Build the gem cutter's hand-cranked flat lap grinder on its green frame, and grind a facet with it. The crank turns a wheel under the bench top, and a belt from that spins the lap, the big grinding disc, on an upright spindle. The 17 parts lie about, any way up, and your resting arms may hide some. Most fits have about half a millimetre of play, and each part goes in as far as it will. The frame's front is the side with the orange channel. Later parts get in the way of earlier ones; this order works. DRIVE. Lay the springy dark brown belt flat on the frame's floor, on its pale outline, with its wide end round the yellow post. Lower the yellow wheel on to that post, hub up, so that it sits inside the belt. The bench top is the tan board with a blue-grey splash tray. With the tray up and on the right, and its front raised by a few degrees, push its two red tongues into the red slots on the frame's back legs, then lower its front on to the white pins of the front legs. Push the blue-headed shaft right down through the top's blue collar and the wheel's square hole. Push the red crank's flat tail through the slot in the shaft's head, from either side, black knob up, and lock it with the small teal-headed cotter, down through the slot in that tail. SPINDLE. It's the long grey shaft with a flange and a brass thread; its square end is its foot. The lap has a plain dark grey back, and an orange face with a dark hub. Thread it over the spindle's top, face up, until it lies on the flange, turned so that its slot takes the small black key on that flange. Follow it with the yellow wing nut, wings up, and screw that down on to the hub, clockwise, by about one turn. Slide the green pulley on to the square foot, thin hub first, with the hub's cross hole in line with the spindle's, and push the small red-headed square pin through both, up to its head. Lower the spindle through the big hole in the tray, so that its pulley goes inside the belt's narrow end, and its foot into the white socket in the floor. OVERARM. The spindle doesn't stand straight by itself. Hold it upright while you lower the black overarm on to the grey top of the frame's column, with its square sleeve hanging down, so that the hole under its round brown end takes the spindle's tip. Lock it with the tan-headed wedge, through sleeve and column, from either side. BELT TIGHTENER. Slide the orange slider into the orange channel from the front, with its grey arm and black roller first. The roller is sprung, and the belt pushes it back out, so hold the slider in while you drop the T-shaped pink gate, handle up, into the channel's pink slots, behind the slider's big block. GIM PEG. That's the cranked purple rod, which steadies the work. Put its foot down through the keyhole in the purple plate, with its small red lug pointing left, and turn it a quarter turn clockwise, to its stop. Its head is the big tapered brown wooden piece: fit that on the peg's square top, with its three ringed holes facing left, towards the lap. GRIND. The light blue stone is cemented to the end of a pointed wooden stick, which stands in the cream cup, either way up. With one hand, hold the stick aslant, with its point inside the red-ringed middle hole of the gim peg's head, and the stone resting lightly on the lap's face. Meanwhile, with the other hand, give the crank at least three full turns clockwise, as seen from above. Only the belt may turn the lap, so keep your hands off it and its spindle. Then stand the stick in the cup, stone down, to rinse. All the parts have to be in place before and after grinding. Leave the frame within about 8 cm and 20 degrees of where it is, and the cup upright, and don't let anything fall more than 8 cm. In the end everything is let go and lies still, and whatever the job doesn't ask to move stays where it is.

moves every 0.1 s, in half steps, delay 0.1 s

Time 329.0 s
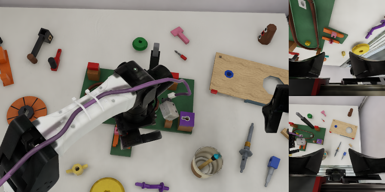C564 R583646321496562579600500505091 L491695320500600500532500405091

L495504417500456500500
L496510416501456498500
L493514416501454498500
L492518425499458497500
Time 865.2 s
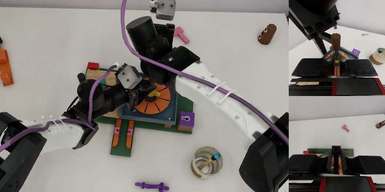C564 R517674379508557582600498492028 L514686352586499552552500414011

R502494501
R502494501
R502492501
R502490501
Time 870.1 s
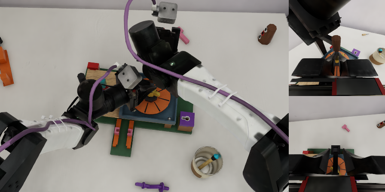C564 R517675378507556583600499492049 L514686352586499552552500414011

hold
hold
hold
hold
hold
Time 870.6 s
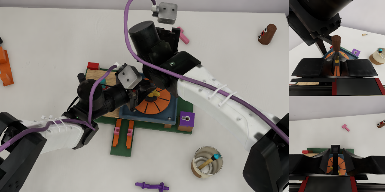C564 R517676378507556582600499492049 L514686352586499552552500414011

R499496502
R499494502
R499494502
R499494502
R499494502
R499496502
R499496502
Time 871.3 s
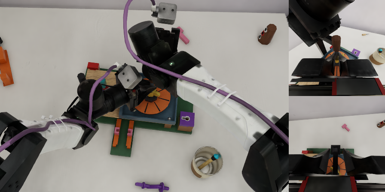C564 R517676378507556582600499492049 L514686352586499552552500414011

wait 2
L500500500500500500514
L500500500500502500512
L500500500500500500511
L503488502
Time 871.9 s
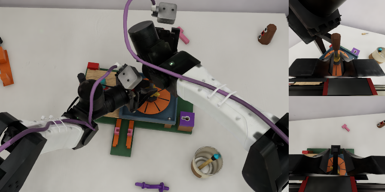C564 R517676378507556582600499492049 L514688352586501552552498414022

L504488501506502499500
L502490504
L497490505
L493490503
L494490501
L497490501
L496490502
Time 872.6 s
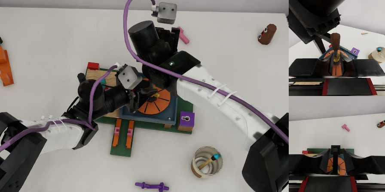C564 R517676378507556582600499492049 L514688351586501551551498414022

L496490502506498499500
L496490502506498499500
L496490502506498499500
L496490502
L496490502
L496490502
L498490503
L498490503
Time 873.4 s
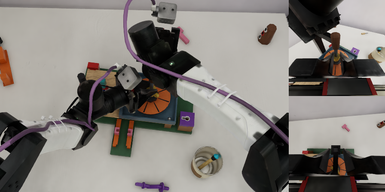C564 R517676378507556583600499492049 L514688351586501551551498414022

L498490503
L499490504
L501490503
L501490503
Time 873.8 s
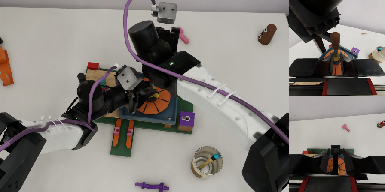C564 R517676379507556583600499492049 L514688351586501551551498414022

L501490503
L501492503
L502492501
L502494501
L502494501
L502494501
L502496501
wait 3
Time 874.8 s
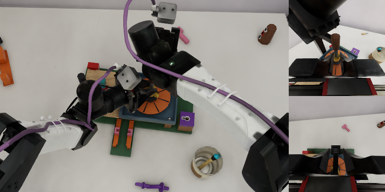C564 R517676378507556583600499492049 L514687351586500551551499414022

hold
R499488480 L482498491
R496478459 L466500479
R526468457493498488500 L460490481496502502540
R561462459484498480500 L462482489490502508540
R579460468482500476500 L480484494489504509540
R597466478478500471500 L498488499479506517532
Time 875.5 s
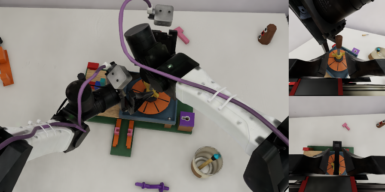C564 R517674375508558581600495494049 L508682351584498554554500416062

R609478484473498468500 L516490508470508523527
R619486483474500463500 L521494512466508525515
R645494484470502456500 L515498503461508529500
R642496482475508454500 L508524488466508525500
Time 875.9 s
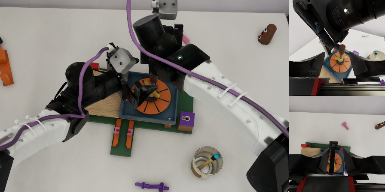C564 R519672375502564577600494503051 L509672355584507554554499416091

R669498481471510447500 L504530483461508529500
R670500479473516446500 L502538479468508522500
R667498477478520447500 L502532482474506517500
R667498477481524446500 L502530482483506511500
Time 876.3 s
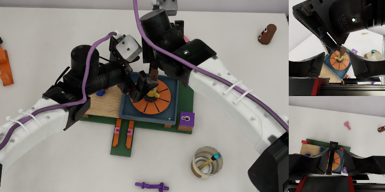C564 R519672375496567574599494511052 L509672355583520552554494416091

R667498477483526446500 L502528482486506507500
R665500476483528446500 L504520486489506505500
R667500477482528447500 L505516489492506504500
R667500477482528447500 L505512489493506503500
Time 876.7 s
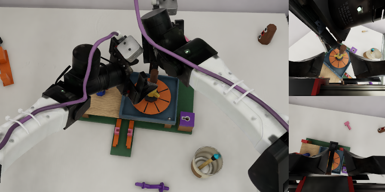C564 R519672375495567574599494512052 L508674354583524551554492416091

R667498477482528447500 L506506492496506502500
R665500476482528447500 L506500494
R665500476483528446500 L506500499
R667498477483530446500 L504500501
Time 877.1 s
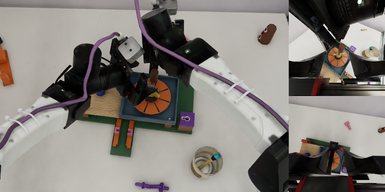C564 R519672375495567574599494513052 L508675353584526548552491415091

R667498477483530446500 L503504499
R667500477483530446500 L503506499
R500500500500500500500 L500500500
hold
R507502500
R512502501
R504498498499502497488 L479494491
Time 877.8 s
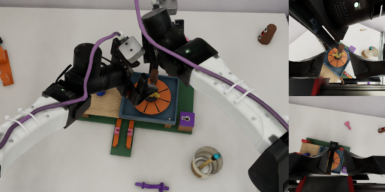C564 R519672375495567574599494513052 L509674352584526548551491415091

R498494496499502497488 L460488481
R496486492498504496490 L442482468
R498484492498504496500 L428480459
R504496491494504494500 L442490468
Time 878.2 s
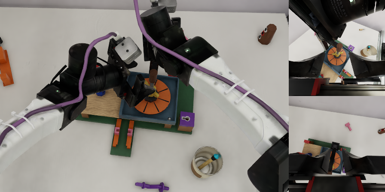C564 R518668376494566575599495513042 L506671350585525547551491414091

R506500480493504493500 L450502471
R506498473490502493500 L457518471493500503500
R504494472492502494500 L453526469492500504500
R505496474492502494500 L459520475493500503500
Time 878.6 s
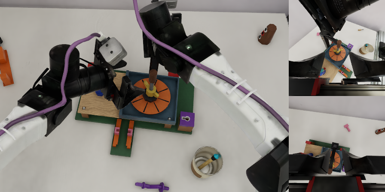C564 R518665375495565576599494512041 L499668347585523548550492414091

R507498476492502494500 L472514481
R508496477492502494500 L483518486
R508494477493502496500 L486526488493500503500
R508496477493502496500 L487526491493498503500
